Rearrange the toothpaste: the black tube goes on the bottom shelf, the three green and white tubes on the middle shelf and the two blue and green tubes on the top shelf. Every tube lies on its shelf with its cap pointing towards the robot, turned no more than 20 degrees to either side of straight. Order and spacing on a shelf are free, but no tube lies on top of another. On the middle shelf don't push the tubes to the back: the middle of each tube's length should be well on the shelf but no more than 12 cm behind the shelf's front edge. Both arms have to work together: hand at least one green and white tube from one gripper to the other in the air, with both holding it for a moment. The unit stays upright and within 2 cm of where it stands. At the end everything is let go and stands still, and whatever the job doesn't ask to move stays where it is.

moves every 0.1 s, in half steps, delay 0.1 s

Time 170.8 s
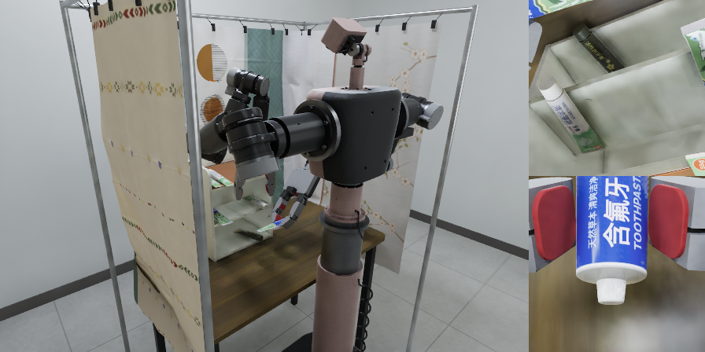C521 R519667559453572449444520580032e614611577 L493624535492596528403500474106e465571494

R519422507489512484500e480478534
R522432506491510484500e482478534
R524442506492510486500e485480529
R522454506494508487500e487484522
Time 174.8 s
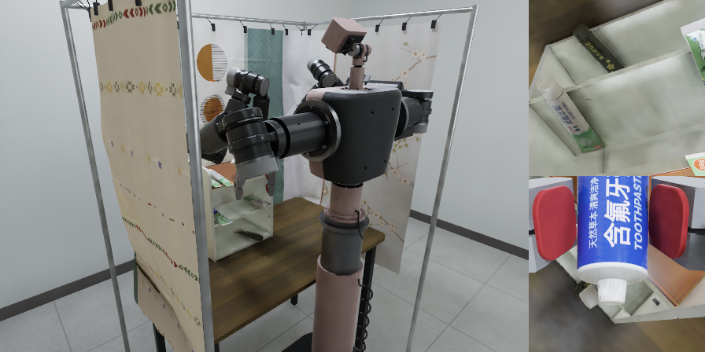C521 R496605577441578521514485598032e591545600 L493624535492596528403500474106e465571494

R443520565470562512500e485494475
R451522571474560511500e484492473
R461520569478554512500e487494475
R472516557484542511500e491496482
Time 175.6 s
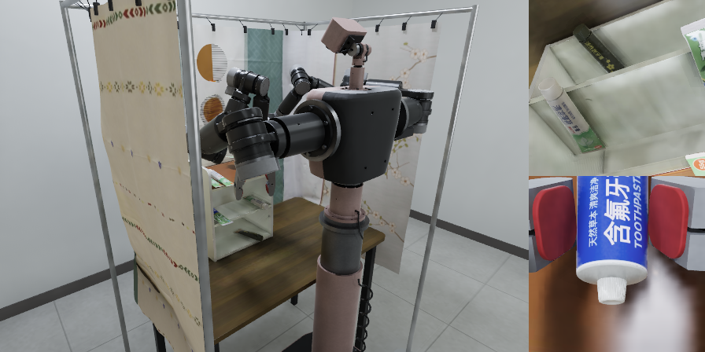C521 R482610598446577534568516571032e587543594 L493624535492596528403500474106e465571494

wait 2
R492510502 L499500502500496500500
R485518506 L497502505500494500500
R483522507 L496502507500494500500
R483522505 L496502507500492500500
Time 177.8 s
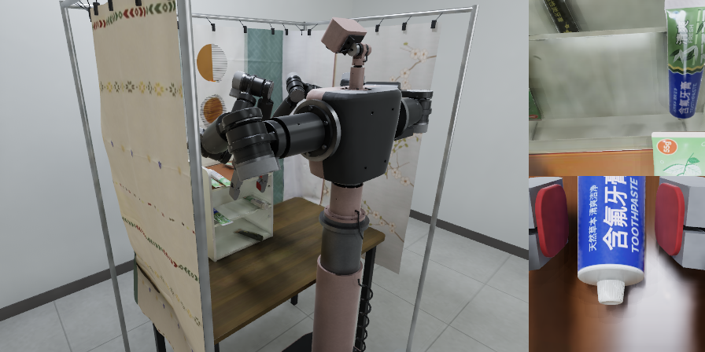C521 R478617600446577534568515572050e586547592 L486627546482595526418499443106e470572496

R505484496 L494500510501492502500
R509478494 L493500512501490502500
R506474490499498498500 L491490513502490501500e519500507
R505476488499496496500 L491482513502490501500e519498509
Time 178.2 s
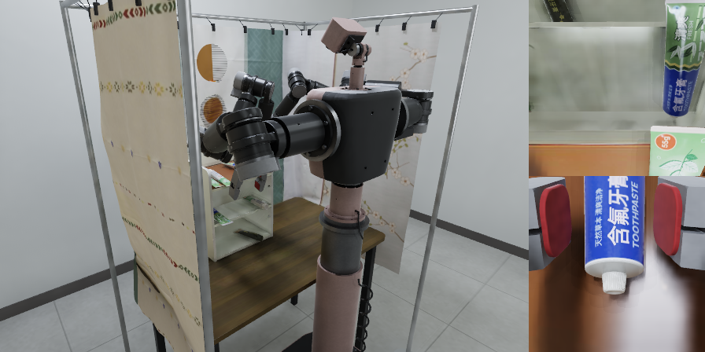C521 R479612598446577534568515572049e586544592 L485627548479594525421499438106e472571497

R503478489497496497500 L495478512502492501500
R500480485498494499500 L492476510502494501500
R501486487 L492480508
R501486487499496496500 L494480508502496501500
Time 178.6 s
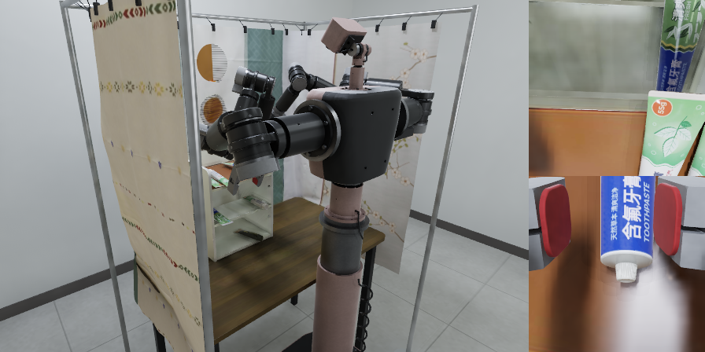C521 R480608596447579531566515574049e586541591 L484623551477594526424500435106e474569499

R501484487499494496500 L492476508503494503500e517492508
R501486487 L494480508503494503500e519494507
R501492496499498498540 L497486505
R500496500499500498540 L497488505
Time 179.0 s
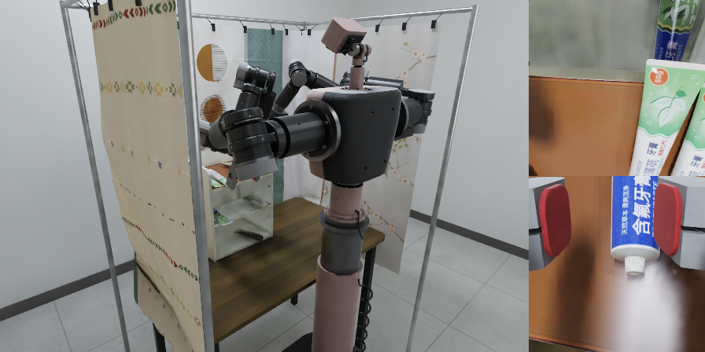C521 R480606594448580529564514576060e586539590 L482618552475593527426499432106e476567500

R499498498500500500532 L495488505502498501500
R499500498500500500518 L497490503
R500500500500500500507 L497490503501496502500
R500498500 L497492503e516500504
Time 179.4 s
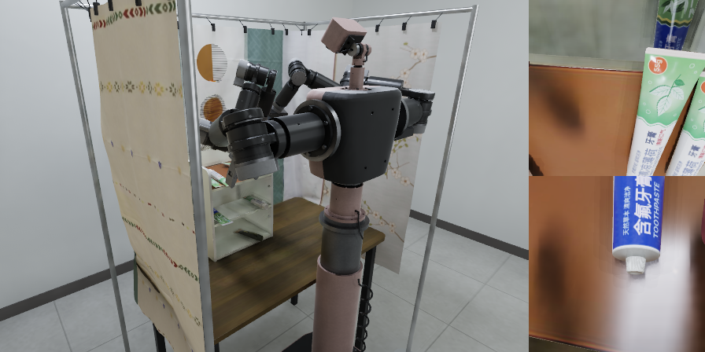C521 R480605594448580529564514576105e586539589 L482616553474593527427499432106e477566500

L499494502e515506502
L501496502
L499494502502498499500
L499494502
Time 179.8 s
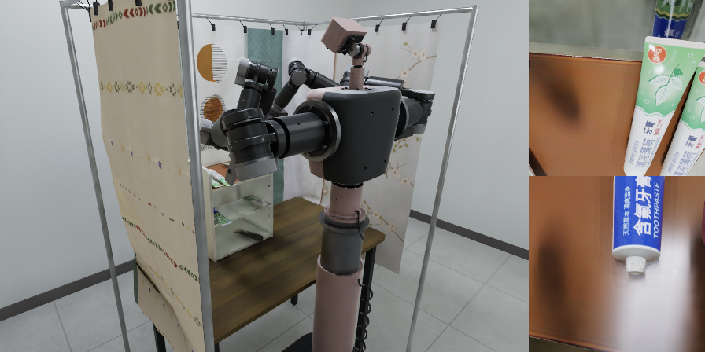C521 R480605594448580529564514576105e586539589 L481615553473592527428499431106e479565501

L499494502
R500498500 L499494502
L497496503501498502500
L496496501e513504503
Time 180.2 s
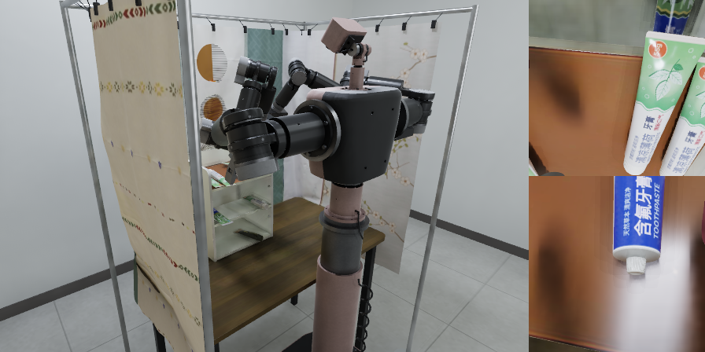C521 R480605593448580529564514576105e586539589 L481614554473592528428500430106e479565501

L498496501e513504503
L502496501
L499496502502498499500
L499496502
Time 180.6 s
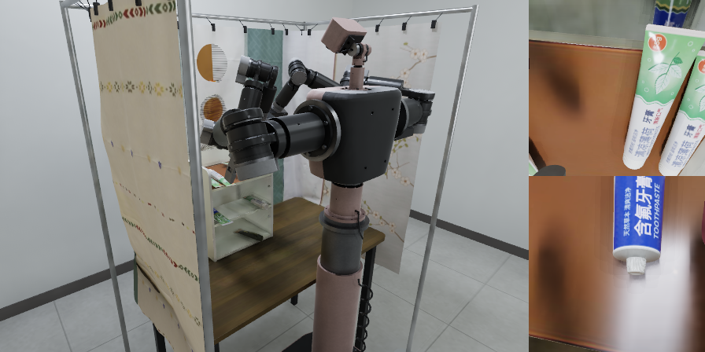C521 R480605593448580529564514576105e586539589 L481613554472592528429499430106e481565502

R500498500 L499496502
L498496501500498500500
L498496501
hold
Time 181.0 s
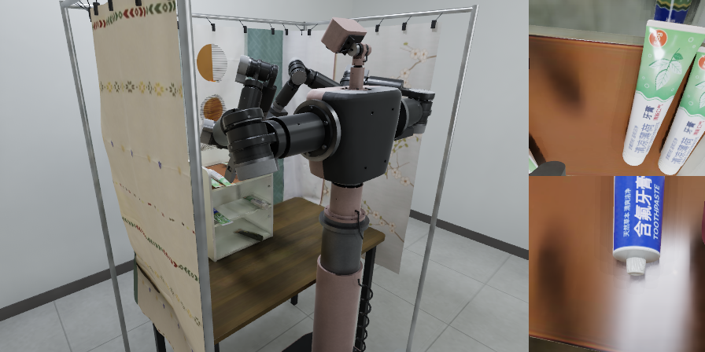C521 R480604594448580529564514576105e586538589 L480612555472592528429500430106e481564502

hold
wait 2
R501498498e501502502
R506496490498494499500e501504504
R511492480496488495500e500508506
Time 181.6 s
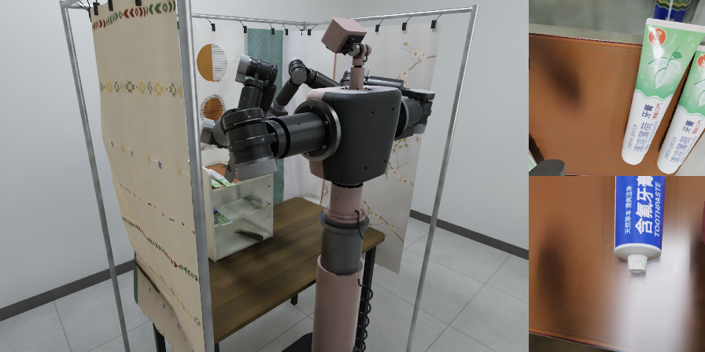C521 R480604593448580528563514577105e586539589 L480612555472592528429500429106e481564502

R516488477496486493500e497512503
R517482472494482493500e497514505
R522474475492480494500e498516509
R526470482492478494500e499518511
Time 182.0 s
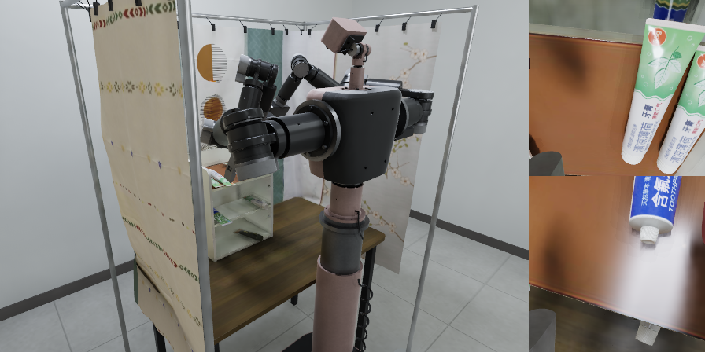C521 R484601587449584519553514584105e585541590 L480612555472592528429500429106e481564502

R530466490490478494500e499518511
R535464501489478497500e500520515
R538466510487480499500e502522516
R541472520487482499500e502520516
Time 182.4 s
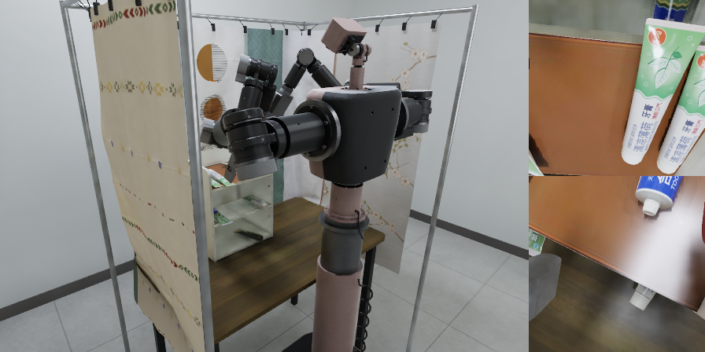C521 R491594585450587504538518591105e585545592 L480612555472592528429500429106e481564502

R542476524487484499500e502518516
R543480528486486502500e504516515
R542484526486488502500e504518515
R538490525488492501500e504514514
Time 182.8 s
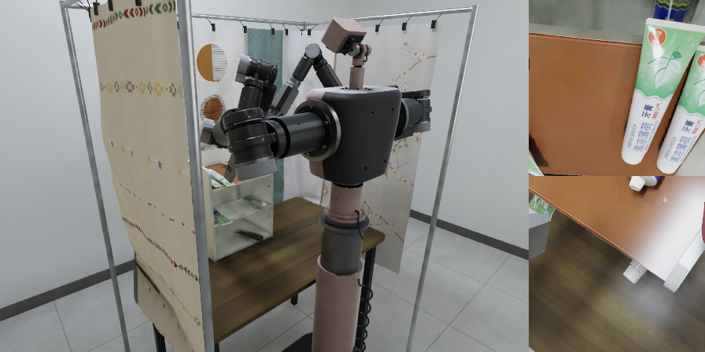C521 R500589590451586490527526593105e586548596 L480612555472592528429500429106e481564502

R533494522490494503500e503514512
R525498516492494502500e503512510
R515498508e502506506
R505498503e501502502
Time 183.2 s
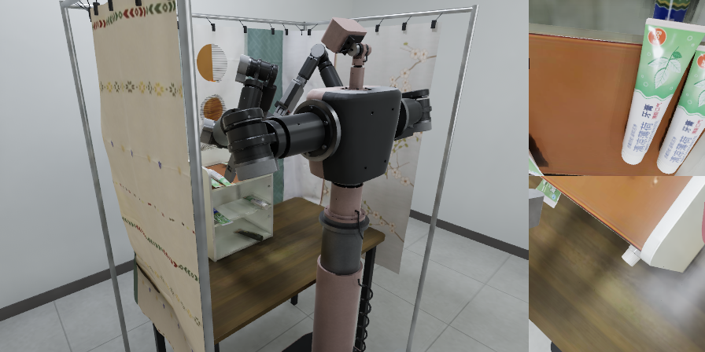C521 R506587594450585482522532592105e586551598 L480612555472592528429500429106e481564502

hold
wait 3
R507518496499496498500e501514502
R529566486499486490500e502540501
R556622468497472482500e506570498
